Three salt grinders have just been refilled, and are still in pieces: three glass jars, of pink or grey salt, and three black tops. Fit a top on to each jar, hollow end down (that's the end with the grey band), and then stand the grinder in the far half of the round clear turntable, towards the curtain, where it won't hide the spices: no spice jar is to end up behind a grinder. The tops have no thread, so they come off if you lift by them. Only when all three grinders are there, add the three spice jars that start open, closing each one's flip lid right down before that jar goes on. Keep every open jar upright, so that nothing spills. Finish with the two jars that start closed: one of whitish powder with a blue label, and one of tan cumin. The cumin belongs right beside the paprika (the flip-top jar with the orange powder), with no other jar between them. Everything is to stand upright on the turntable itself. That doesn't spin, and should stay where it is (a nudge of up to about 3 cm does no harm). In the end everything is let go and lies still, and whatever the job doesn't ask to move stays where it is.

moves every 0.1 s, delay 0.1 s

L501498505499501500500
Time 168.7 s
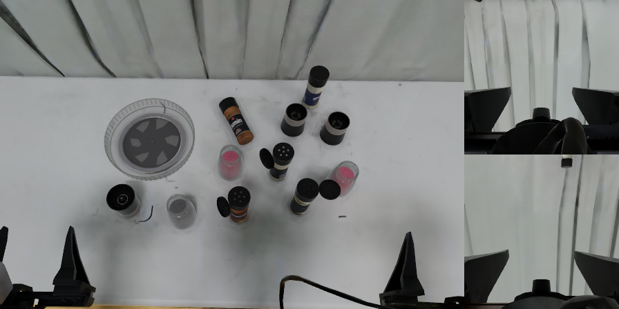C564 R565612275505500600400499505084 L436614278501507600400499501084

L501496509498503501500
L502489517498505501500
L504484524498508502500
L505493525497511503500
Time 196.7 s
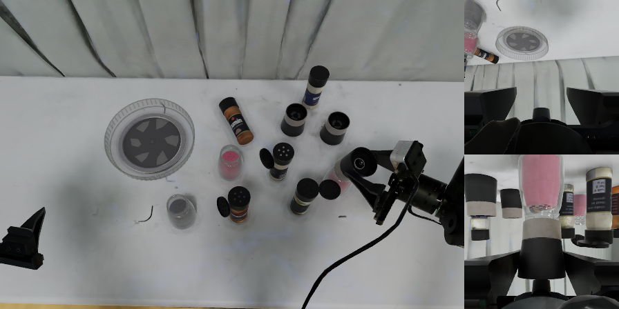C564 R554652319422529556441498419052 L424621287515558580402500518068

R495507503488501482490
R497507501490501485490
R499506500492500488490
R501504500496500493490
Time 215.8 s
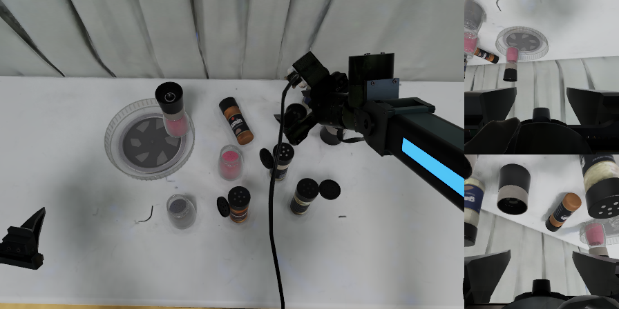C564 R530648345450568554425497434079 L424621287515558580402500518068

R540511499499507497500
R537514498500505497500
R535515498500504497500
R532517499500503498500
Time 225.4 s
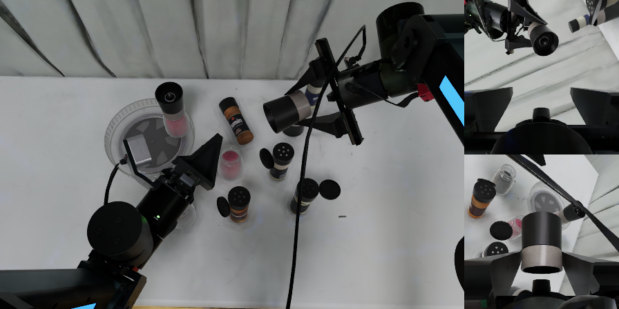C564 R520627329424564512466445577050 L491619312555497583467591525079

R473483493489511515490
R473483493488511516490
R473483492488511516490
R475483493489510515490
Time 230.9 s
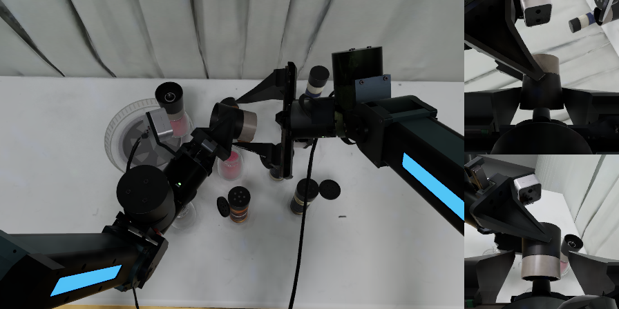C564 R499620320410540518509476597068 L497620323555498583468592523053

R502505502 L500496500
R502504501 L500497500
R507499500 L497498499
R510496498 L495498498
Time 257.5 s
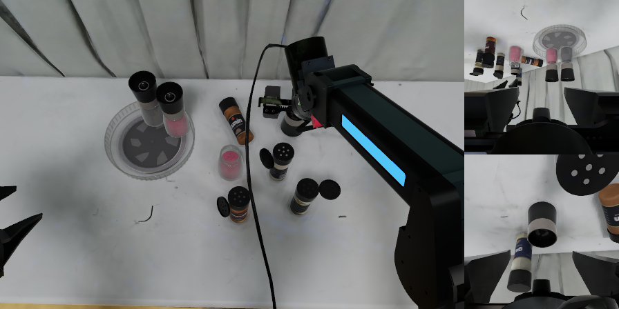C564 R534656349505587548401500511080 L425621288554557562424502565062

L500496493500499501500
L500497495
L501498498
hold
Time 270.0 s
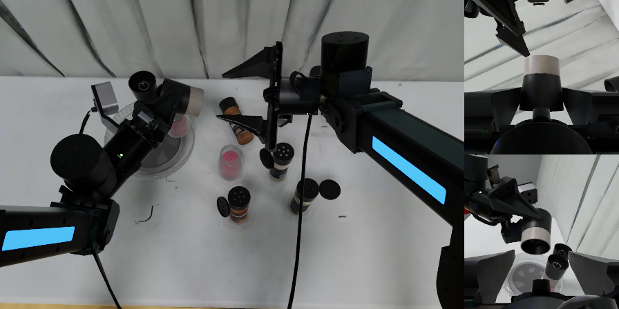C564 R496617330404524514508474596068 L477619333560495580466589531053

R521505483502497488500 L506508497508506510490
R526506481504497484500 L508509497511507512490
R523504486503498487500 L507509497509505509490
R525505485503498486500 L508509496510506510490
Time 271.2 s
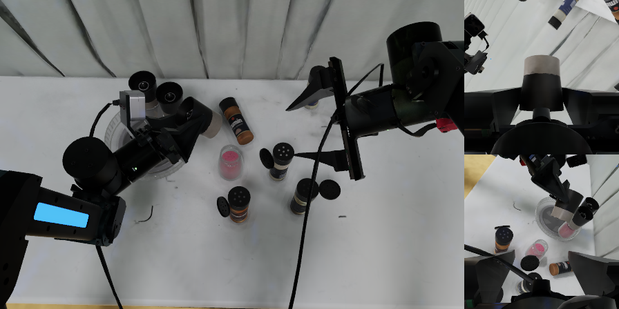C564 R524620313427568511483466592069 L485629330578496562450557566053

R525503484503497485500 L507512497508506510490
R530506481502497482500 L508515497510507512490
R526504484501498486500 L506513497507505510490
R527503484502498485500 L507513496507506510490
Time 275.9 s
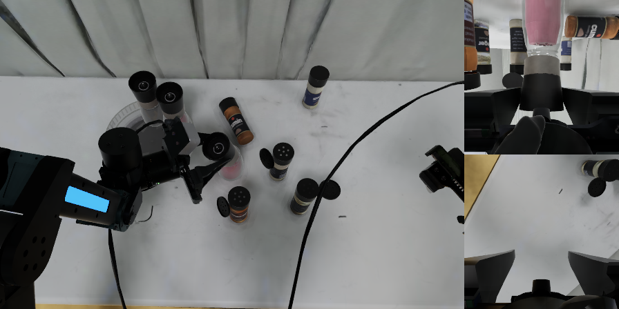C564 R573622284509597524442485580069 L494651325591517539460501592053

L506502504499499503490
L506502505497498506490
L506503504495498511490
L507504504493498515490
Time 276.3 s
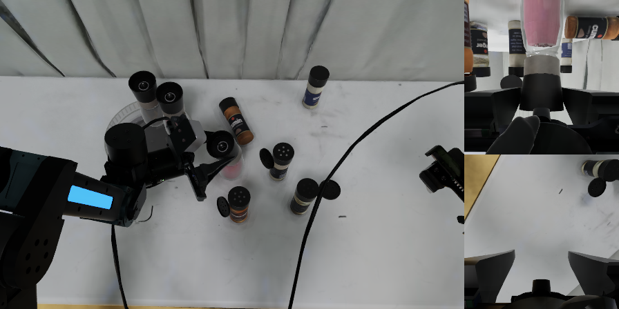C564 R573622284509597524442485580069 L497651326589523539460500592053

L503505502495498511490
L502505502495499512490
L504504502493499515490
L502504501494499512490
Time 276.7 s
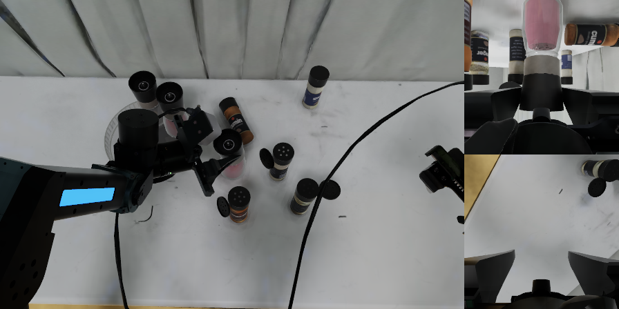C564 R573622284509597524442485580069 L499652328584540537460500592053

L501504500496499509490
L501503501496499508490
L500503501497499507490
L498502500498499504490
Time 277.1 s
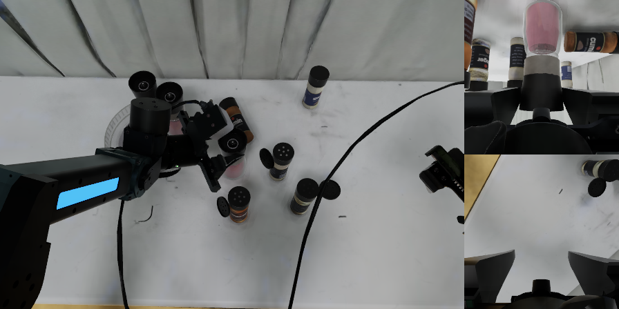C564 R573622284509597524442485580069 L500653327580550534460501592053

L499501499
hold
hold
hold
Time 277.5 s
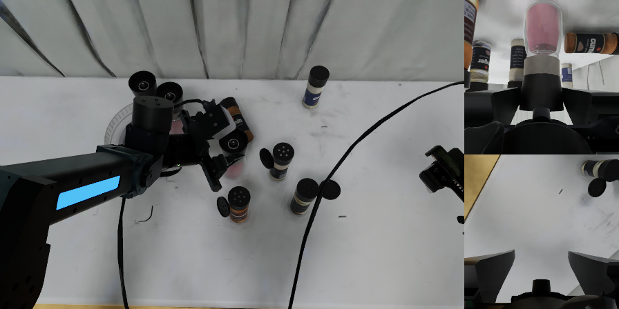C564 R573622284509597524442485580069 L500653327579550534460501592053

hold
hold
hold
L499501500500499500516
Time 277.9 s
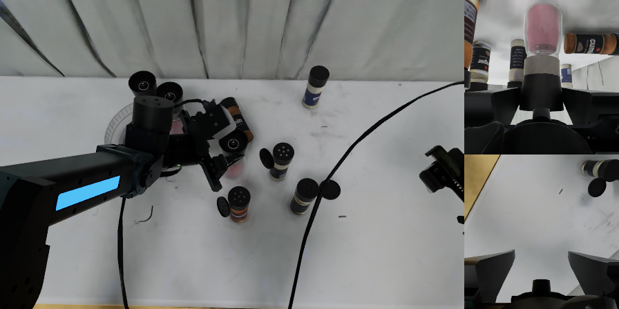C564 R573622284509597524442485580069 L500653327579551534460501592053

L499501500500500500516
L500500500500500500512
hold
L501498501
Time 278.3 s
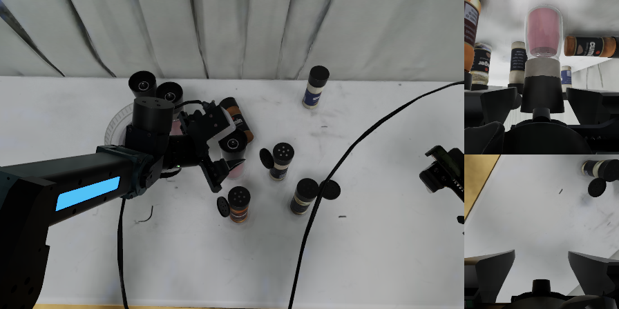C564 R573622284509597524442485580069 L500653327578552534460501591067

hold
L500498501
L496496499
L493493497
L485489493
L479487489500501499500
L479498490501505497513
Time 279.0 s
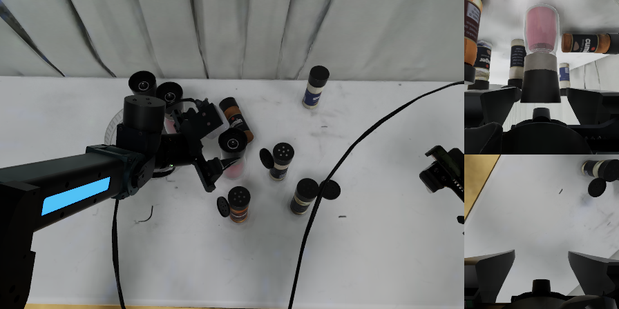C564 R573622284509597524442485580069 L495649326579551535459500591067

L484509492501508494513
L491519494501510493507
L496522496501510493500
L499518498502508494500
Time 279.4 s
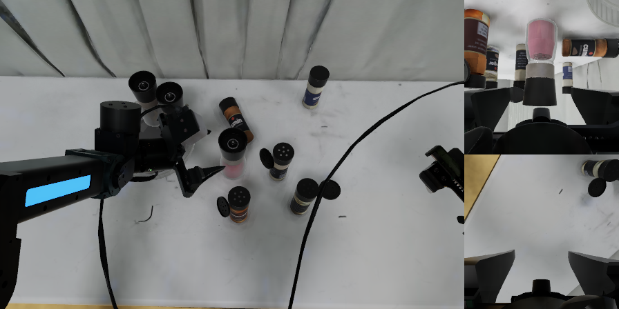C564 R573622284509597524442485580069 L490654324586544528468502595080

L499513499502507495500
L499511499502506496500
L499507499501504497500
L499507498500503498500
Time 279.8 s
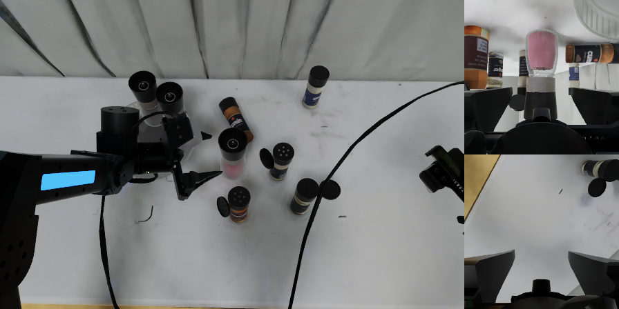C564 R573622284509597524442485580069 L490658324589539523474501597080

L499507498500503497500
L499509498500503497500
L499510498500504497500
L499508498500504497500
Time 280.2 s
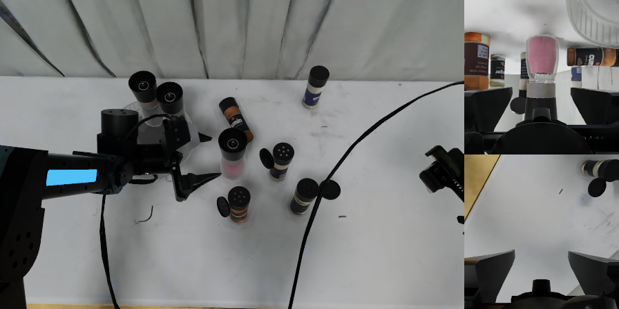C564 R573622284509597524442485580069 L490660325591536521478501597080

L499506497
L499504497
L500503497
L500504497
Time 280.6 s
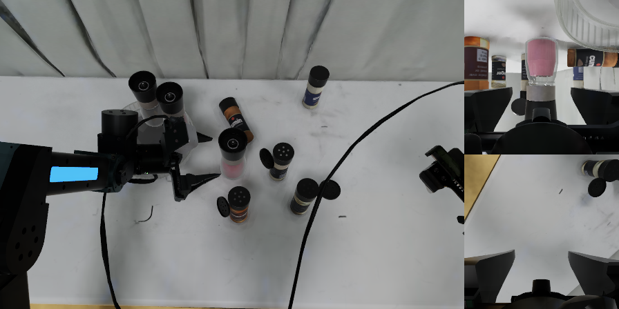C564 R573622284509597524442485580069 L490661325592534519479500598080

L499504497
L499503497
L500502498
L500502498
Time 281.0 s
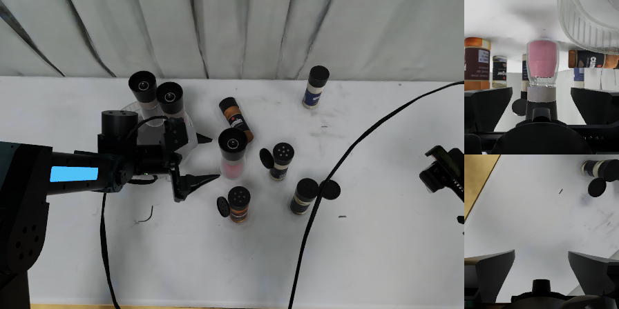C564 R573622284509597524442485580069 L489661324592534518480501598080

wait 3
L511504502
L522508505
L526509507
L524507508
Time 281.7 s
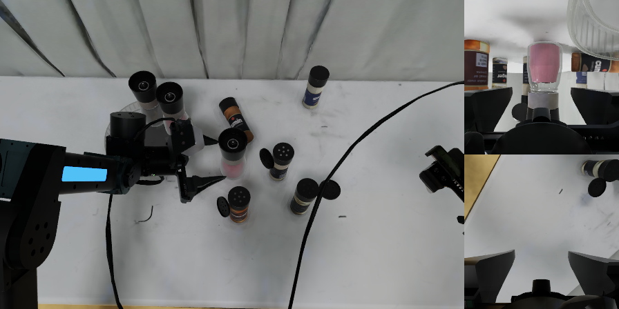C564 R573622284509597524442485580069 L496664324593534516482502598080

L516505508
L510503507501497501500
L505501505501498501460
L502500505501498501460
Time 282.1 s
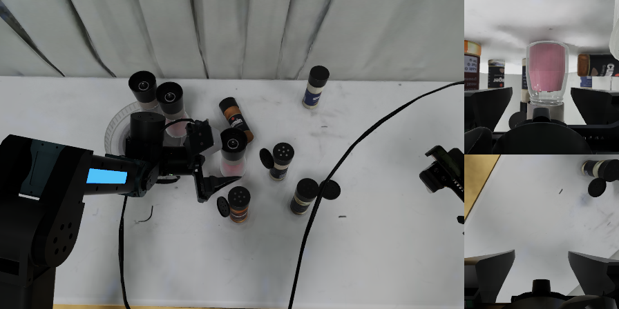C564 R573622284509597524442485580069 L501666325592534517481501598066

L500501504500498501467
L500501502500499501485
L500501502500499501485
L500501502500499500485
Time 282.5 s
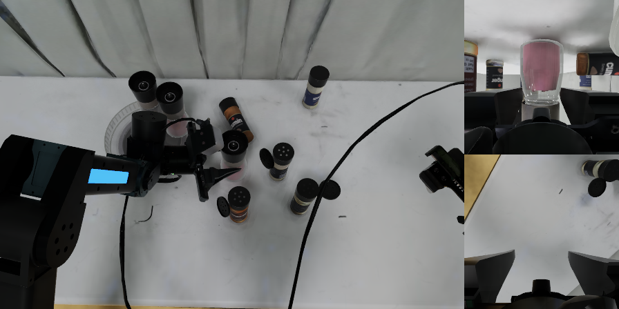C564 R573622284509597524442485580069 L501666326592534518481501598049

L500496502
L500492502
L500480501
L500469500
L501466501
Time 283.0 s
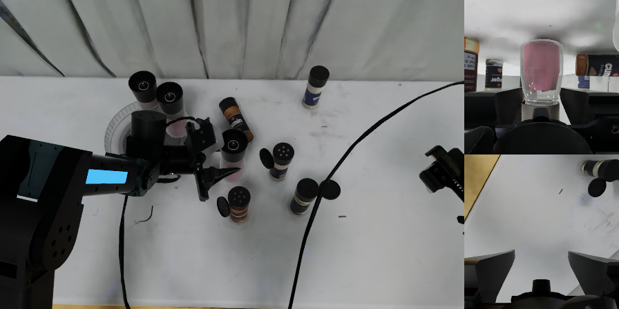C564 R573622284509597524442485580069 L500663326591537519478504598049

L502468502503502498490
L502480500502502498490
L502485501503502498490
L502486502504502498490
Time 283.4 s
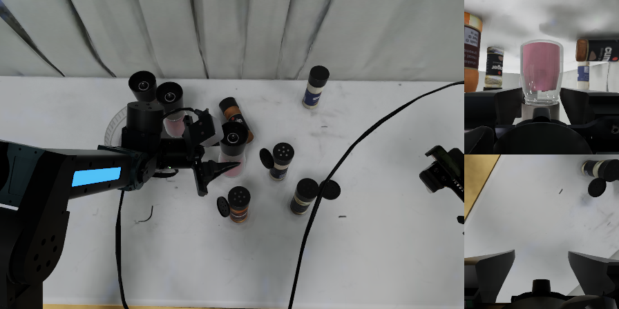C564 R573622284509597524442485580069 L500659326591537519478505597049

L502486502504502498490
L502486502504502498490
L503486502504502497490
L502488502504502498490
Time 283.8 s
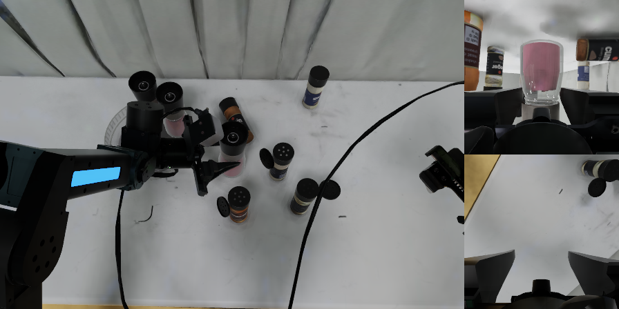C564 R573622284509597524442485580069 L500657326591537519478504598049

L502492500502502498490
L501495499
L501498499
hold
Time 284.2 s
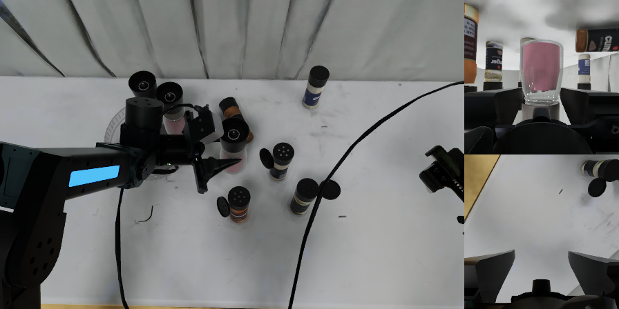C564 R573622284509597524442485580069 L501656326592535518480502598049

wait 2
L494496497500498500490
L488493494
L477489491500495500490
L470487488500494500490
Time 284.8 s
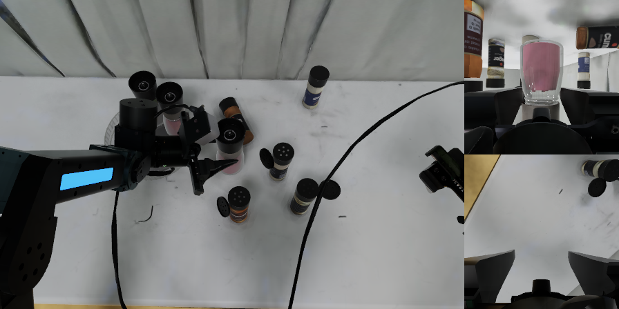C564 R573622284509597524442485580069 L496652324591535521477502597049

L475489490500495500490
L473491497501495500490
L468494500501494500490
L472497501500495500490
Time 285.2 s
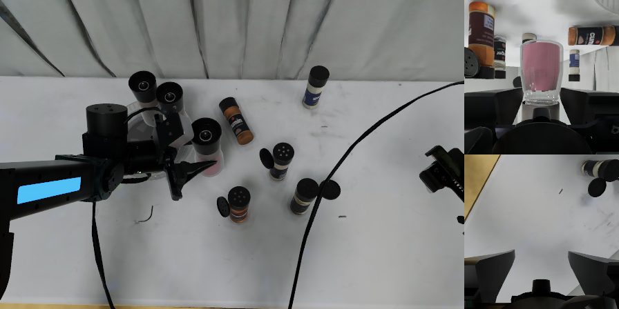C564 R573622284509597524442485580069 L485648323590534528470501595049

L472500506499495500490
L470502510499495500490
L472502510499496500490
L469503512499495500490
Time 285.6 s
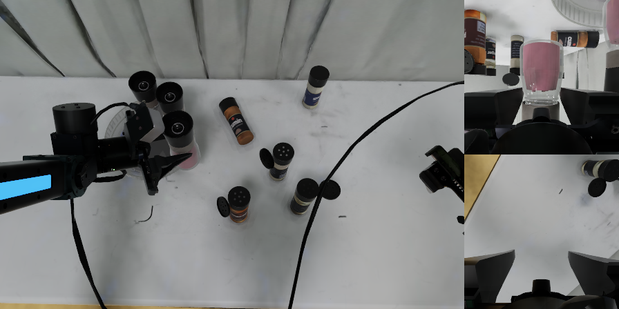C564 R573622284509597524442485580069 L473646327587534535463500593049

L469506511498495500490
L471507509498495500490
L470506511498495500490
L469506511498495499490
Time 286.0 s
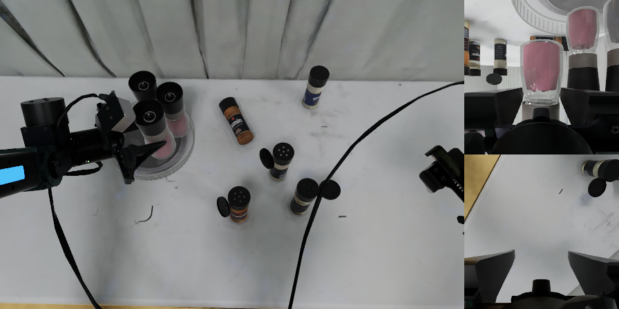C564 R573622284509597524442485580069 L462646332584534541456500590049

L471506510498496499490
L472508513498495499490
L473509516498495499490
L478509514498496499490
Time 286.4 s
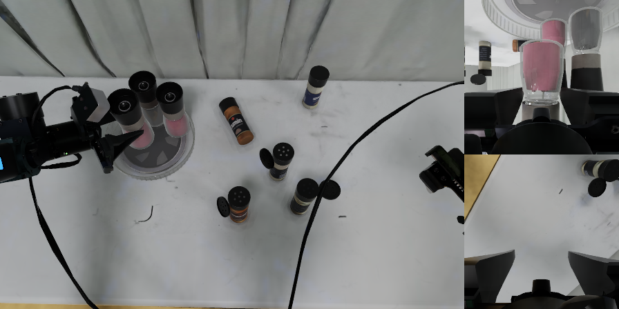C564 R573622284509597524442485580069 L450647339581533548450499586049

L483510516497496499490
L489511517497497499490
L491512516497497499490
L490512513497496499490
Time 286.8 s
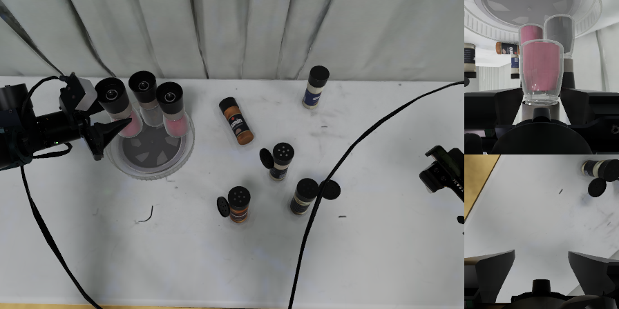C564 R573622284509597524442485580069 L445648346580533551447499585049

L491512510497496500490
L494510506497497500490
L495509506498497500490
L495509507498497500490
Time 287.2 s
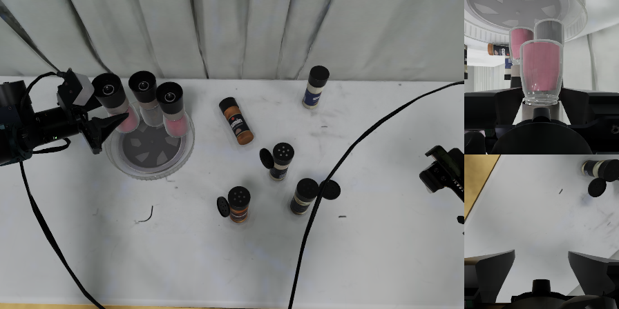C564 R573622284509597524442485580069 L443650348579532553445500583049

L495510508498497501490
L495510508498497501490
L494510507498497500490
L494510507497497500490
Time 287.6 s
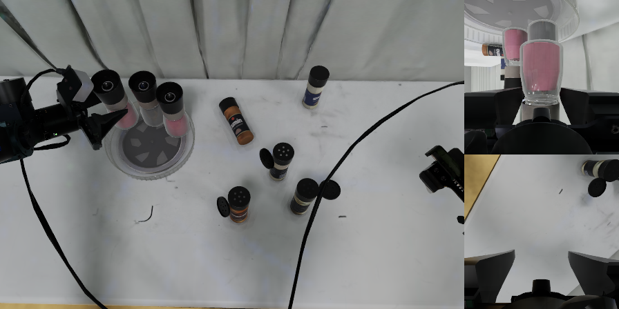C564 R573622284509597524442485580069 L442651351578532554443500582049

L495509505498498501490
L497508502498498501490
L498509500497498500490
L499509500497498500490
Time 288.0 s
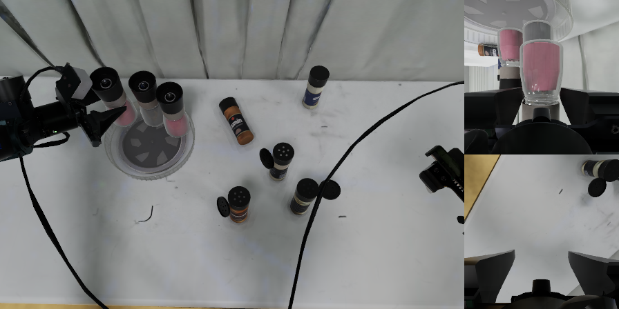C564 R573622284509597524442485580069 L441650352577532554443500582049

L499509500497499500490
L499509500
L499507500
L499503500
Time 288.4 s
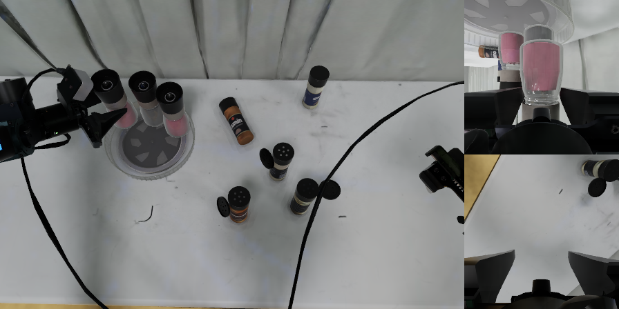C564 R573622284509597524442485580069 L441653352577533554442502581049

hold
hold
L499504500501500501490
L499507500
L499508500502499502490
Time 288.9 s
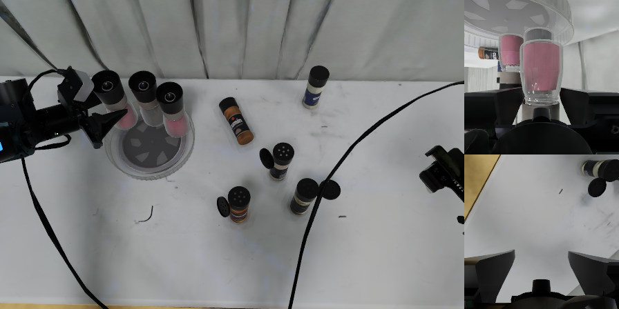C564 R573622284509597524442485580069 L441654352577534554442502581049

L499507500502500502490
L500507500
L500508500
L500507501
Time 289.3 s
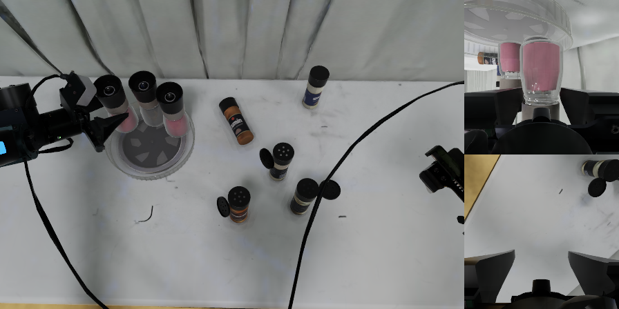C564 R573622284509597524442485580069 L441657352576535555441501581049

L500506501
L500504501
L500505501
L500506501
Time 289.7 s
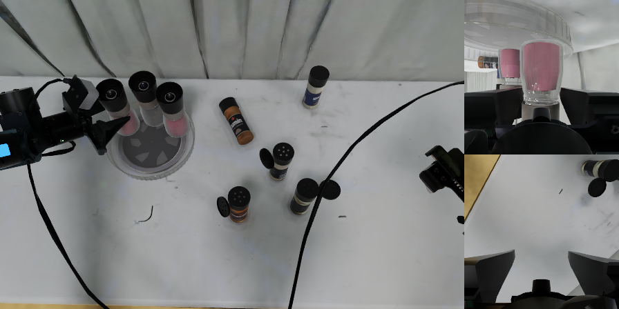C564 R573622284509597524442485580069 L441660352576535555441501581049

L500506501
L500506501
L500504501
L500505500
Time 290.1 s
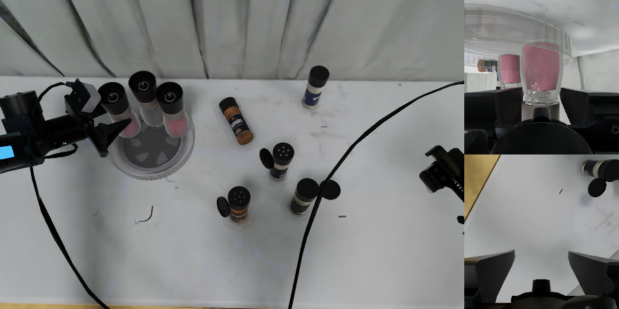C564 R573622284509597524442485580069 L441663352576535555441501581049

L500506500
L500504500
hold
hold
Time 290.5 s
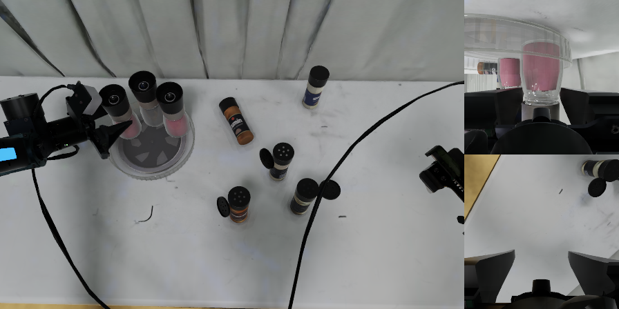C564 R573622284509597524442485580069 L441664352576534555442500581049

L500501500501500501514
L500501500501500501512
L500502500500500501508
L500503499
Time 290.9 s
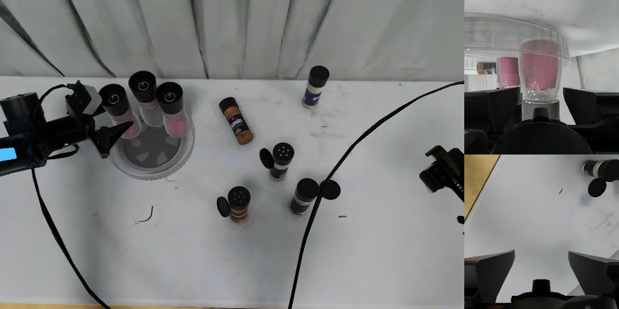C564 R573622284509597524442485580069 L441663353576533555442498581059

L500504499
L501503499
L500502499
L500502500
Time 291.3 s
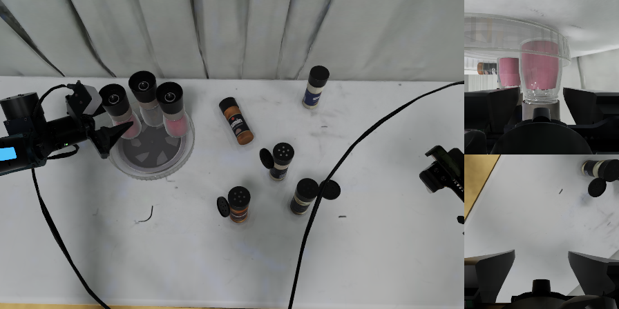C564 R573622284509597524442485580069 L441663352576534555442498582059

L500502500
hold
hold
hold
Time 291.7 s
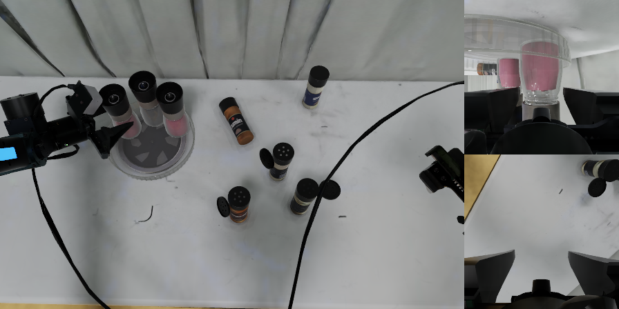C564 R573622284509597524442485580069 L441664352576534555442499581059

R496505500502498499500 L496498497
R493509500504496497500 L492496493
R486517502508492494500 L483489485
R482524504512489491500 L477480480501499500500
R481524506513488491500 L481474474501499500500
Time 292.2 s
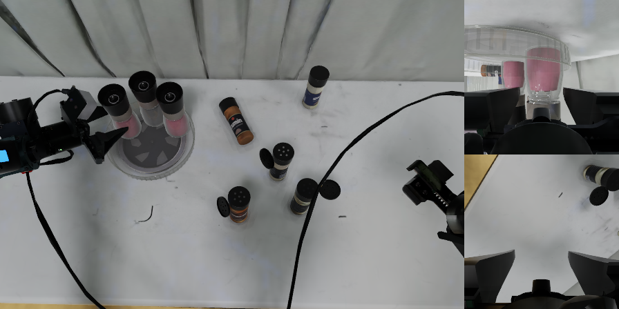C564 R568630282512594532434484574069 L435662347575536556440500580059

R484519508513490492500 L489474471500498501500
R487514508512492493500 L495477473499499501500
R488514507511492493500 L495478474499498502500
R487514506511492493500 L494478471498497503500
